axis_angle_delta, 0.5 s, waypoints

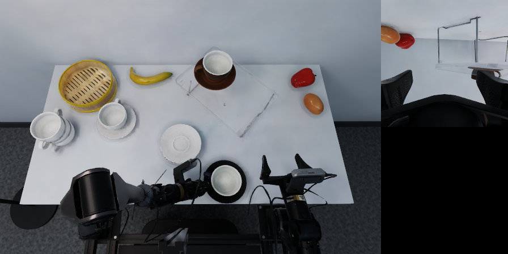R 180 -291 144, 95 2 -31, -4 100 -4, 100. L 108 -59 22, 21 -73 -65, -19 62 -76, 8. Camera -6 -1 881, 37 0 -93, 0 -100 0

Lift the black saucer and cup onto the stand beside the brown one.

right position: 0.0 0.0 0.0; rotation: -0.98 -0.19 0.08 0.2; gripper: 10.0
left position: 0.0 0.0 1.0; rotation: -0.95 -0.30 0.00 8.9; gripper: 0.0
